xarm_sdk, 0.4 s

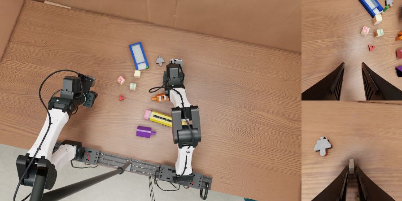R 500 -121 19, 64 6 -77, 9 -100 0, 19. L 276 234 132, 45 -15 -88, -16 -98 8, 37. Camera 55 -100 1172, 23 5 -97, 21 -98 0
right.set_servo_cartesian([500.1, -120.7, 19.4, 179.9, -39.9, 5.1])
right.set_gripper_position(169)
left.set_servo_cartesian([275.8, 234.3, 131.6, 174.6, -27.8, -6.6])
left.set_gripper_position(322)

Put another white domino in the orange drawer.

right.set_servo_cartesian([487.1, -119.5, 50.0, 179.9, -39.8, 6.0])
right.set_gripper_position(29)
left.set_servo_cartesian([275.7, 234.2, 131.5, 174.6, -27.9, -6.7])
left.set_gripper_position(328)
